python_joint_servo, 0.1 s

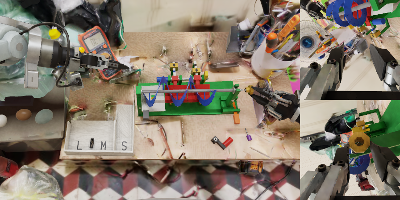R joints -33 36 -43 55 132 -39 -51, 485 -268 127, 59 79 -16, -26 -1 -97, 28. L joints -17 -36 82 -75 79 -26 -45, 504 130 231, 12 -87 -49, 50 48 -72, 35. Camera 103 46 844, 44 1 -90, 1 -100 -1
right.servo_j([-0.567, 0.620, -0.754, 0.960, 2.302, -0.688, -0.893])
right.gripper.move(0.028)
left.servo_j([-0.298, -0.628, 1.423, -1.303, 1.371, -0.449, -0.782])
left.gripper.move(0.035)

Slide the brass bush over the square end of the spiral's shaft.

right.servo_j([-0.520, 0.613, -0.850, 0.976, 2.348, -0.655, -0.906])
right.gripper.move(0.000)
left.gripper.move(0.036)
